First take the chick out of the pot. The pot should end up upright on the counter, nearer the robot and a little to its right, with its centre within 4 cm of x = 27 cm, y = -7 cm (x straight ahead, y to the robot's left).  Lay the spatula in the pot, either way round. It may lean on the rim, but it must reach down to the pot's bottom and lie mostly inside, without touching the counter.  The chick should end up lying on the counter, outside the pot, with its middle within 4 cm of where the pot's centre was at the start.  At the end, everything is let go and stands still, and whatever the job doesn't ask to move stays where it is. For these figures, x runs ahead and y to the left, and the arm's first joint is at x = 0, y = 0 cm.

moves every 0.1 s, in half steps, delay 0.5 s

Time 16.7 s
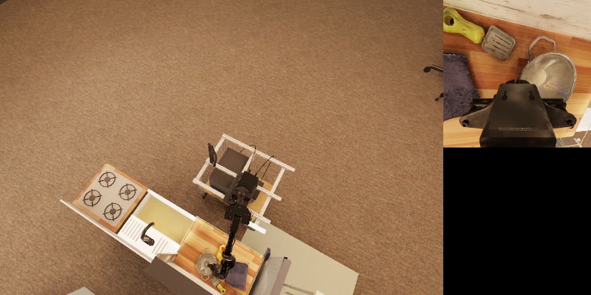C564 R490829251477597509591525468006

R502494496
R500496498
hold
hold
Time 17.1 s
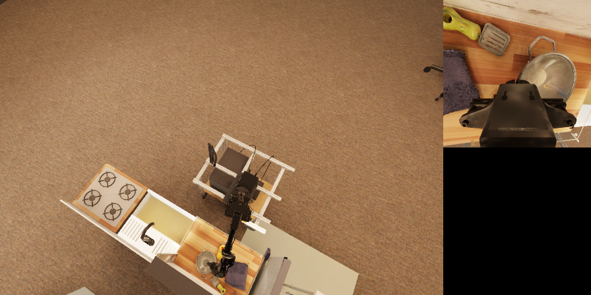C564 R490827252477597509591525467006

hold
hold
R493500520498488502495
R487502540498474504495
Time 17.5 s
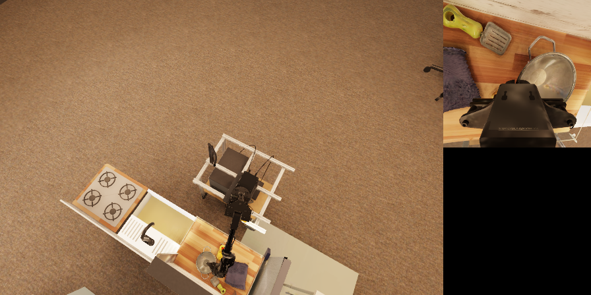C564 R490827252477597509592524469006

R484502562498476502495
R480500571498482502495
R480500571500484504495
R480500571500482502495
R482500566500482502495
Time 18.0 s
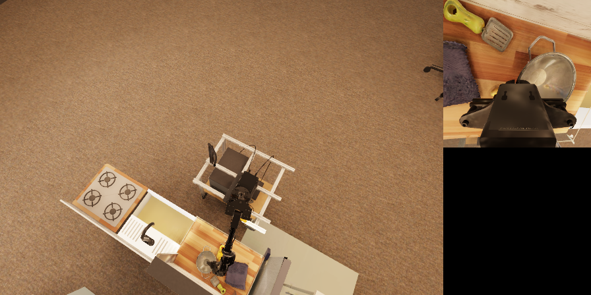C564 R490827255477597507594524475006

R482500560498486502495
R489500534498492502495
R491504526500492502495
R491510526500484502495
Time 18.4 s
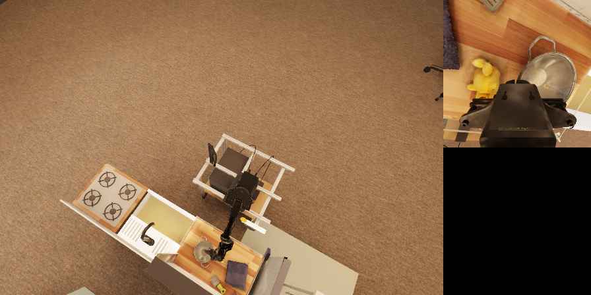C564 R487828268476597503597524489006

R491510530500486502495
R493508524500490502495
R494510516500492502495
R496512508502494500495
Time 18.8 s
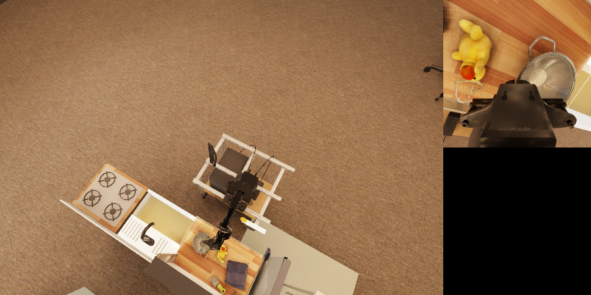C564 R485828278476597500597524498006

R498516506
R498518506502496500495
R498518506
R498516508502496500495
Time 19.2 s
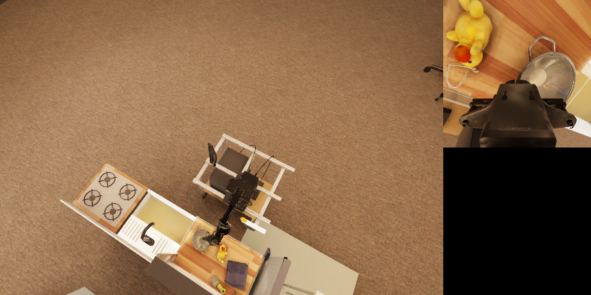C564 R484830283476597498597524506006

R498512506
R498506504
R500506504
R500504504
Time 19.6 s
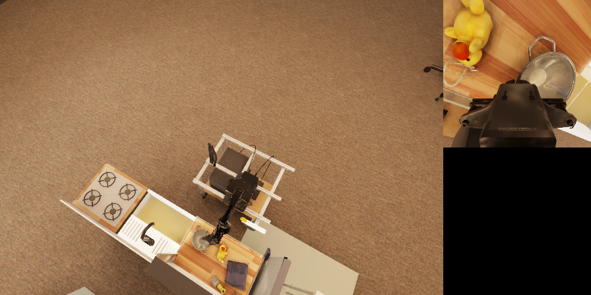C564 R483831283476597497596525509006

R500504502
hold
hold
hold
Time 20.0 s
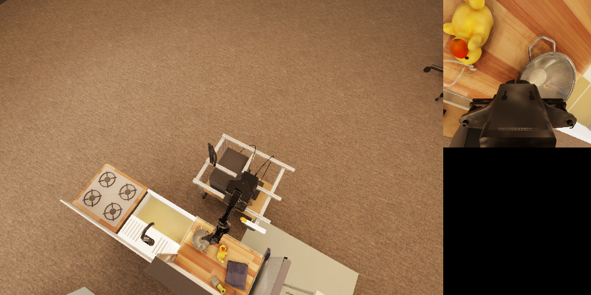C564 R483832283476597497597524510006

R500496502500502500540
R502492504500504498540
R506470492498502500534
R509450478496498502514
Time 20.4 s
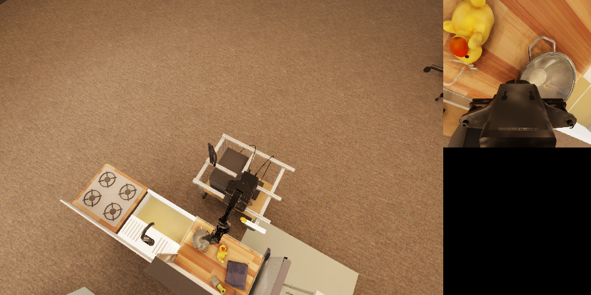C564 R483833284476597497596525511006

R513450450494486502500
R516456428496478500500
R518472442498482498500
R514488442498484500500
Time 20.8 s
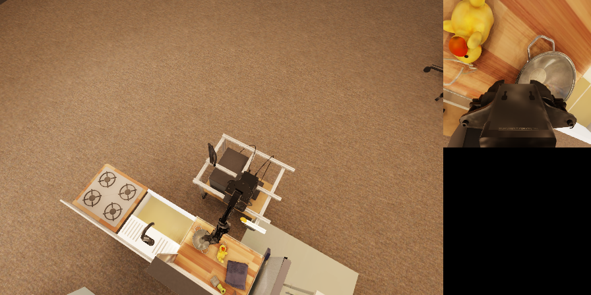C564 R483832284476597498597524510040

R512496430500480500500
R514498422500476498500
R516500422500478498500
R516502422500478500500
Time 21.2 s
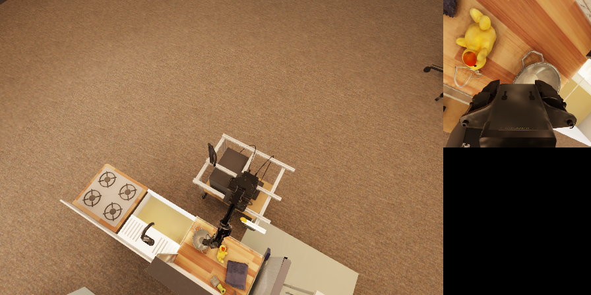C564 R484824277475597496596525515049

R516502424500478498500
R516508430500476498500
R516512436500476498500
R517512446500480498500
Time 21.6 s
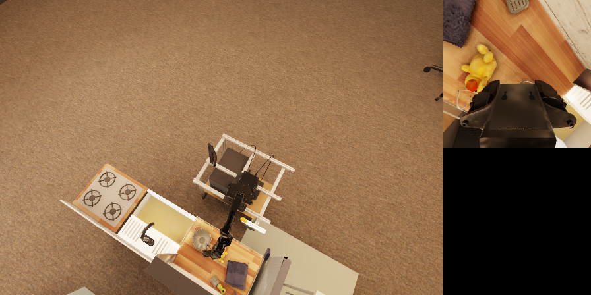C564 R485822264475596492593526526049

R515512456500480498500
R515514466498480498500
R515512470498484498500
R513508474498486500500
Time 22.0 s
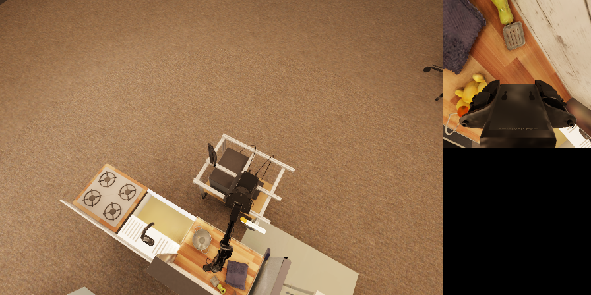C564 R486823251476596488588527539049

R513502476496488500500
R511504480498488498500
R511506480498486498500
R513508480498484500500
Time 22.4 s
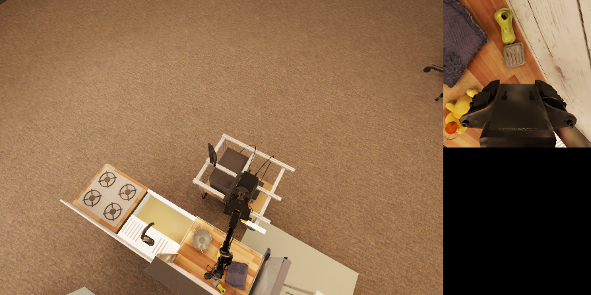C564 R486826244477596487583526549049

R511506480498484500500
R512502482498486498500
R512500488498492498500
R510498490
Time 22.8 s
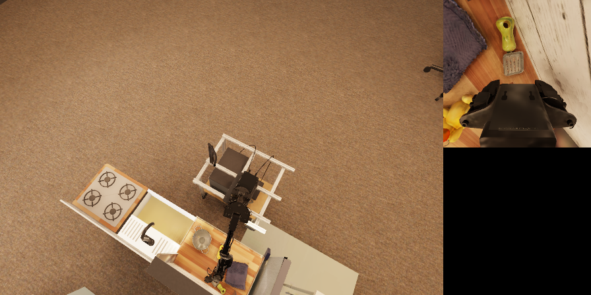C564 R487828241478596484580527554049

R510496490
R512496492
R512496492
R508498494
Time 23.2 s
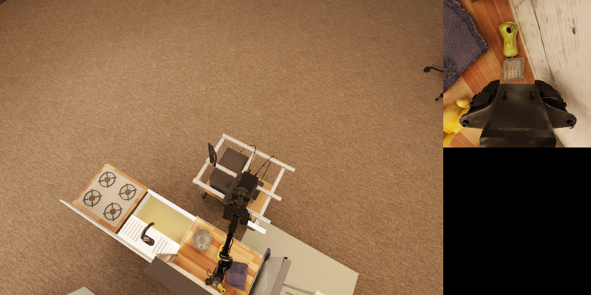C564 R487829239479596483575527560049

R504498496
hold
hold
hold
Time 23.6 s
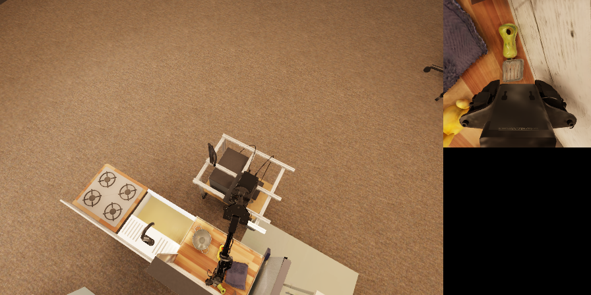C564 R488829239479596482575527560049

R498504510498508488500
R495506520493516476500
R489514520493518470500
R483526522493520468500
R480524519493522470500
R484524518493520472500
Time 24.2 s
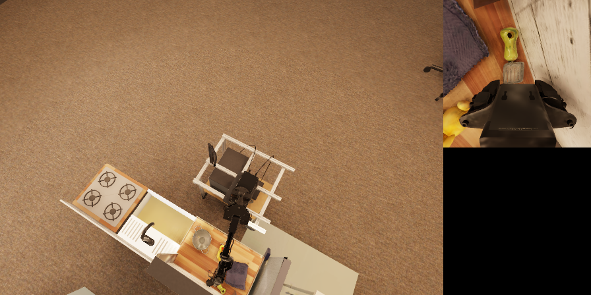C564 R489829238481596481575526560049

R490524516495516474500
R490524518499514476500
R500518510500510486500
R508512504502508496500
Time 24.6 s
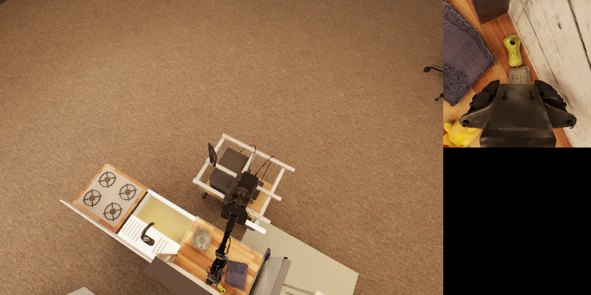C564 R490831238503596473585512551049

R510510504
R510502502502502500500
R516496500500500502500
R518498498
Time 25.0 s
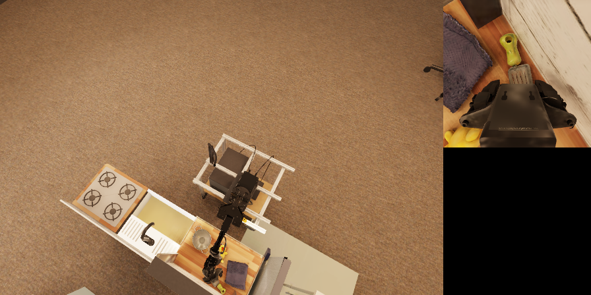C564 R490834239514594469589502545049

R518500500
R510504504504506500500
R504504506504506498500
R502504508504506498500
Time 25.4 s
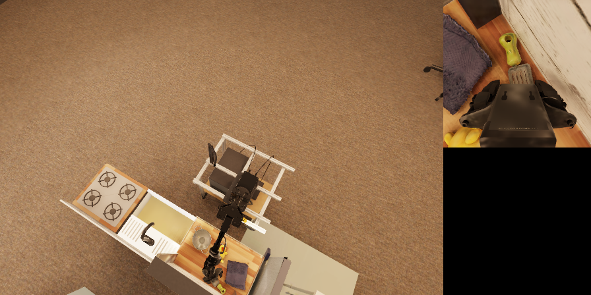C564 R490835239514594468590502544049

R500502506502506500500
R500502508502506500500
R500504508504506498500
R500502504
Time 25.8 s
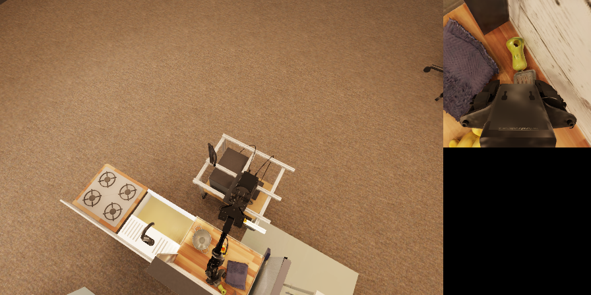C564 R493835237514594468589502546049

hold
hold
hold
R502498506
R506496508498500498500
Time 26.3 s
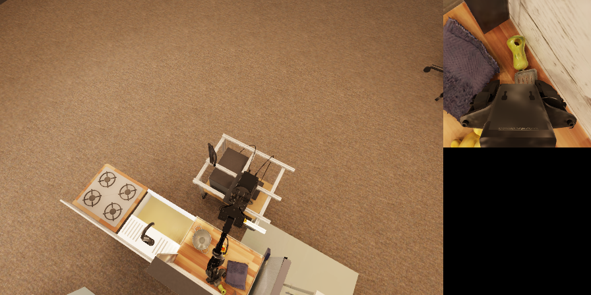C564 R494836238514594469590501544049

R506496512
R506494512
R498494512
R492494512498502500500
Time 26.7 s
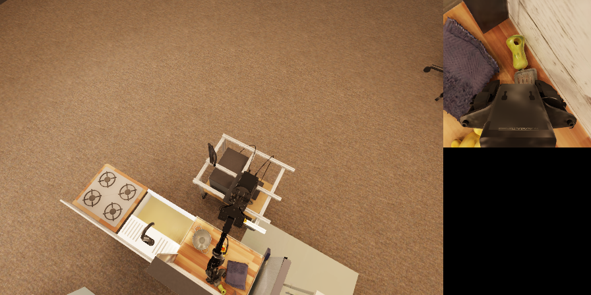C564 R494836238514594469590501544049

R496482502500500504500
R502472492502498506500
R496474486510502508500
R494480486518506508500
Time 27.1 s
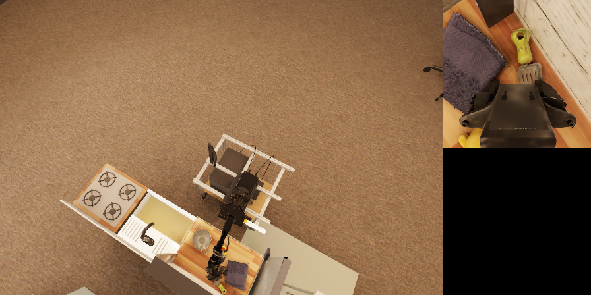C564 R495836241515594470590499543049

R494488482516504508500
R493494480512504506500
R494498482512504506500
R498500488506502504500
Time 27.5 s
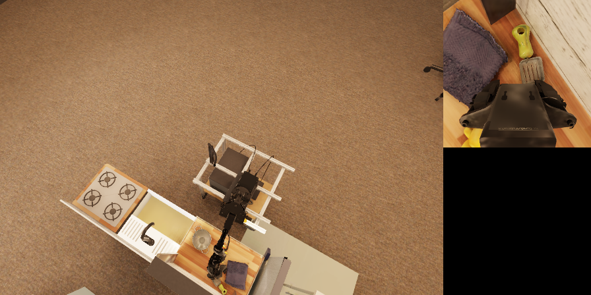C564 R494834243512596474591500542049

R502498492
R500500496
hold
hold
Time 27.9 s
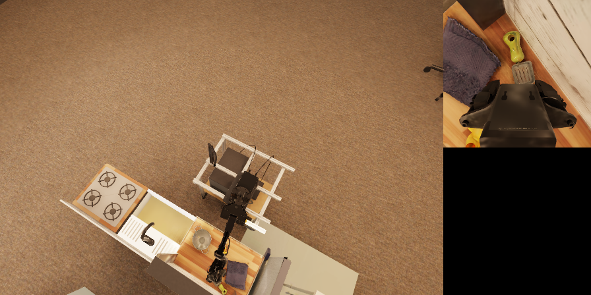C564 R493830240506598483593501538049

hold
R486502498498490504500
R474504499496482508500
R474510501498478510500
R482514500500474510500
R488524508502482506500
R494528514504490502500
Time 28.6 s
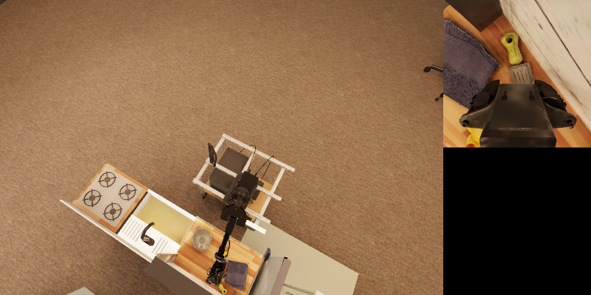C564 R493830239505599485593501538049

R496520514504492500500
R494514510502492500500
R494514508502494500500
R500508502
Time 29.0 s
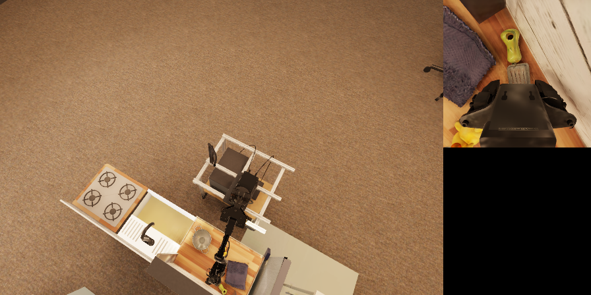C564 R491832239501599486587506548049

R504502498
R506498494
R506498492498496500500
R504496492
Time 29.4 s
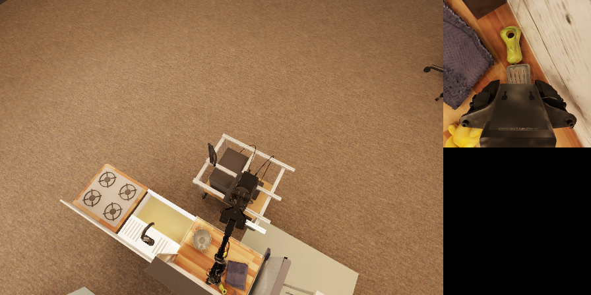C564 R491835239501599486586506550049

R508498492
R514500490
R512500494
R504500498
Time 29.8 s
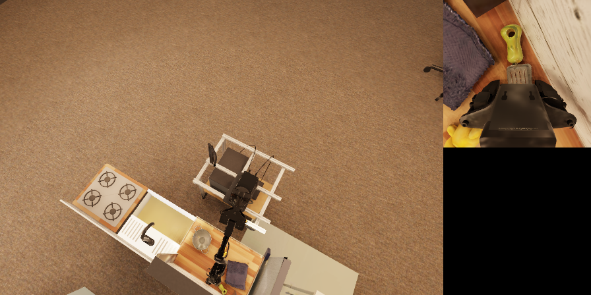C564 R491836239501599487586506550049

hold
hold
hold
R500500500500498500471
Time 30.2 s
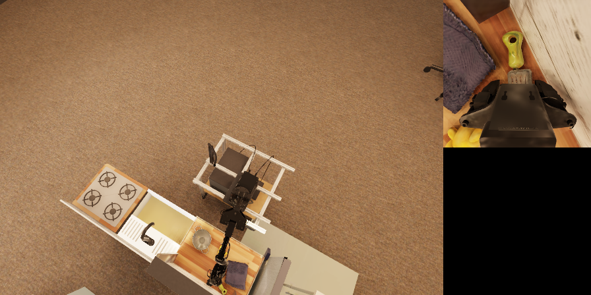C564 R492835238501599486585506552049

R500500500500498500471
R500500500500500500483
R500498500500500500490
R498498500500500500490
R500498498500500500490
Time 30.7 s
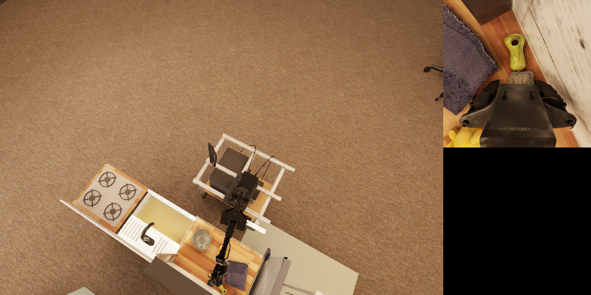C564 R493835237501599486585506552043

R496482510
R491466522502504500490
R489458532502502500490
R489450538500498502490
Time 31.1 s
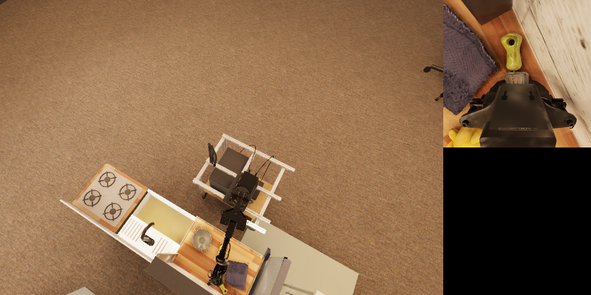C564 R493835237501599486585506552031

R491470528
R492488512
R494498508
R496500508
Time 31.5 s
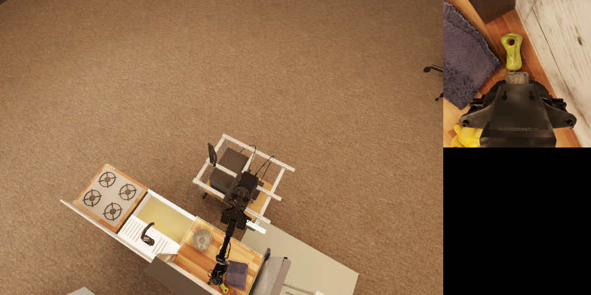C564 R493833239502599488585505553031

R494500508
R494500508
R496500506
R498500504
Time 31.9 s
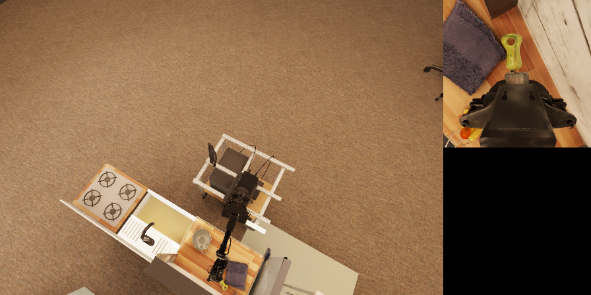C564 R493827242502599487585505552031

hold
hold
hold
hold
R496474496496500500490
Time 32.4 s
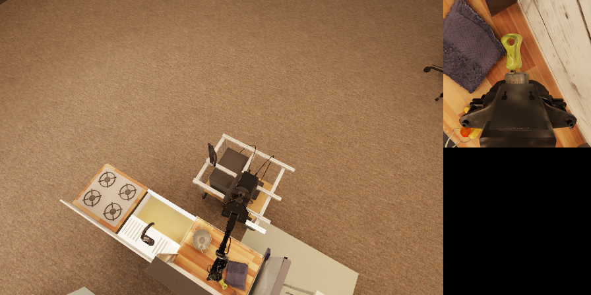C564 R492827243501599488586505551031

R492448492494500502490
R487454522502514500490
R485474552512526500490
R487488540510524500490
R487498542510528498490
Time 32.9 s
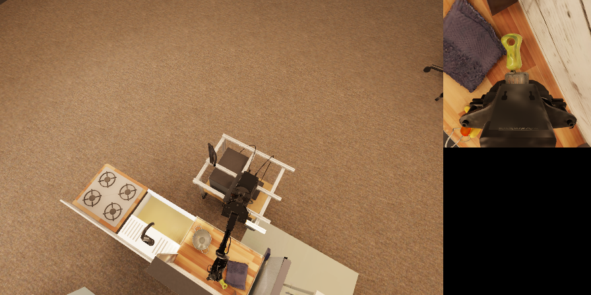C564 R492827243502599488585505552031

R483500556514534498490
R478498567516538500490
R476496565514538500490
R478498567514538500490
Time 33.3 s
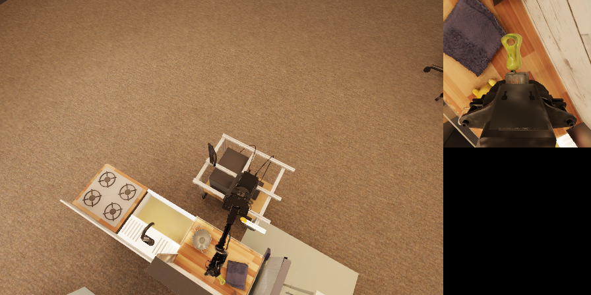C564 R490820249501600492588503548031

R478498567514540500490
R478498567514538500490
R478498567514538500490
R478498567516540500490
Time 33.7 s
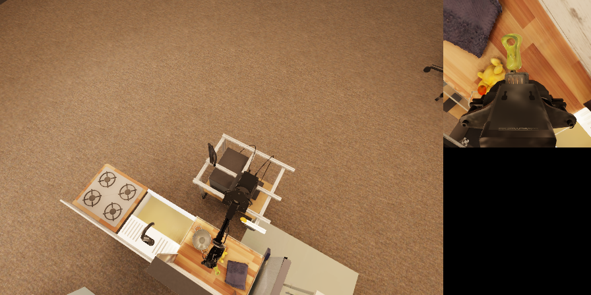C564 R486820262501600503596498528031

R478498567516538502490
R480506561514536500490
R483512552514534500490
R487512542512528500490
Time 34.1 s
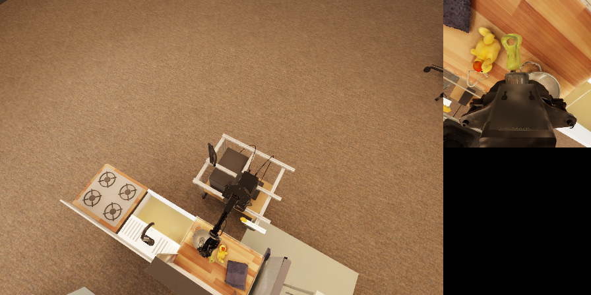C564 R482820274503599512600496509031

R493518528510524500490
R494524518510526502490
R494524512508522502490
R496522510506518502490
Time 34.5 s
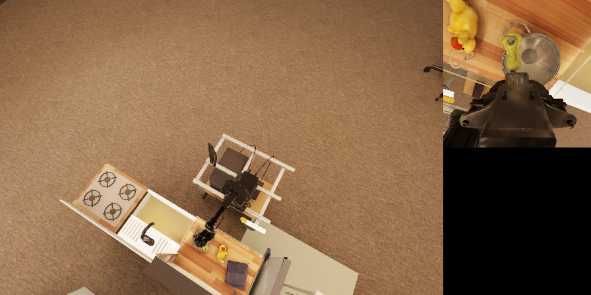C564 R478820287507597521599496487031

R496514504504514502490
R498514502502510502490
R500516500502508502490
R500518500502508502490
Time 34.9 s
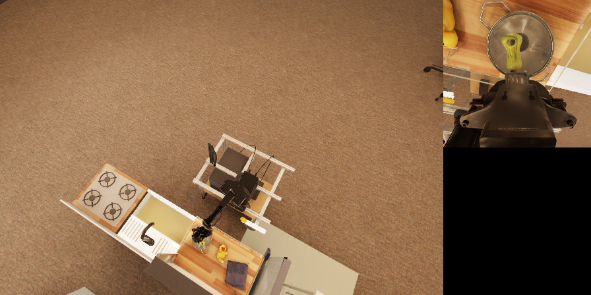C564 R476822292510596525596497474031

R500520500502506502490
R500514500502506502490
R502510500502508500490
R502506500502508502490
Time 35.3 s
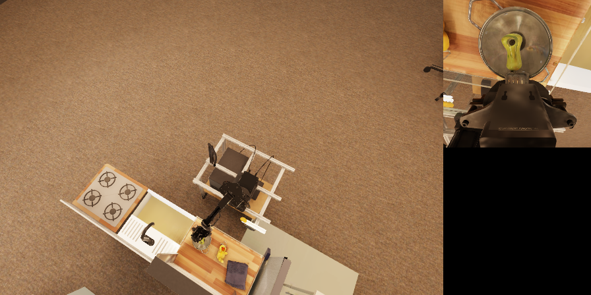C564 R476825293511596526595497470031

R500506500500508502490
R500504498500508502490
R500504498502506502490
hold
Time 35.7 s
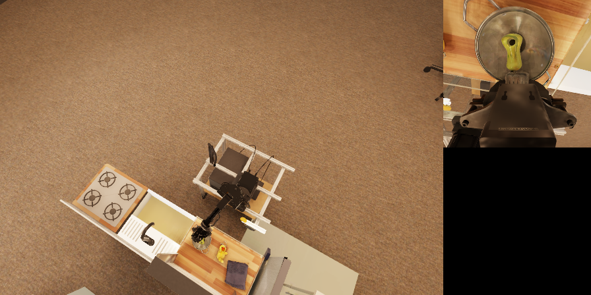C564 R476827293511596527595497470031

hold
hold
hold
R494490494498500502516
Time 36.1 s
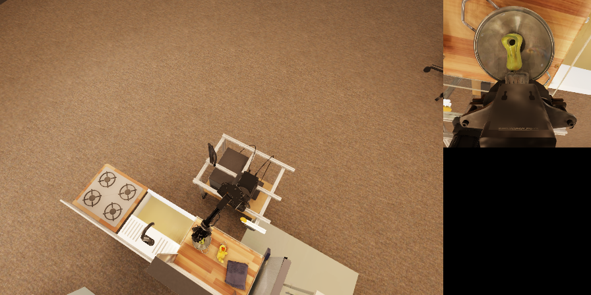C564 R476828294511596527595498469031

R488480488496500504516
R499470478494500502511
R511462468
R525470451490502504500
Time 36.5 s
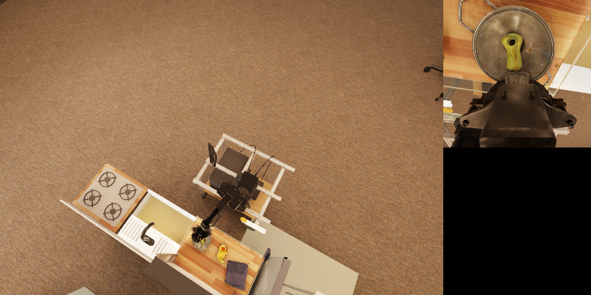C564 R476828294511596527594498467031

R540480433482502506500
R538486441484500504500
R543488443486500504500
R548492439488502504500
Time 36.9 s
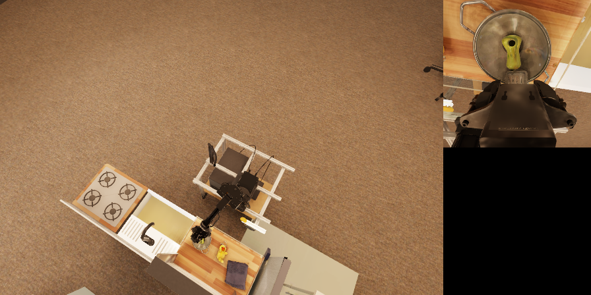C564 R475825292511595528594499466045

R550494437486498504500
R548494441486498504500
R543494449486500502500
R537494455488500502500
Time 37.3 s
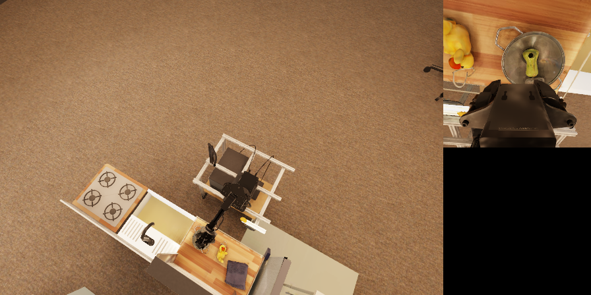C564 R481823284509597521593499463045

R525494471492500502500
R525498479492500500500
R526502481492502500500
R526504485494502500500
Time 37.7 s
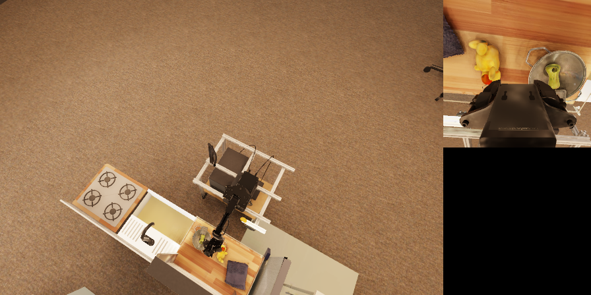C564 R489823273505599514592500462045

R524502489
R520502493498500498500
R518504492494502502500
R518506490492502504500
